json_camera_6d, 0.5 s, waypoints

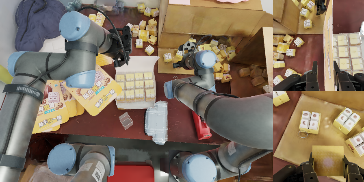R 249 -156 1027, -13 -8 99, 96 -25 10, 42. L -40 -151 731, 40 5 92, 5 100 -8, 25. Camera 968, 1 -36 -93
{"right": {"position": [0.249, -0.156, 1.027], "rotation": [-0.238, -0.965, -0.114, 0.963, -0.249, 0.103], "gripper": 0.042}, "left": {"position": [-0.040, -0.151, 0.731], "rotation": [0.915, -0.078, -0.396, 0.052, 0.996, -0.076], "gripper": 0.025}}

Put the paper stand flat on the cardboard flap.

{"right": {"position": [0.247, -0.177, 1.046], "rotation": [-0.268, -0.956, -0.116, 0.953, -0.281, 0.116], "gripper": 0.042}, "left": {"position": [-0.040, -0.151, 0.731], "rotation": [0.915, -0.080, -0.396, 0.053, 0.996, -0.078], "gripper": 0.026}}
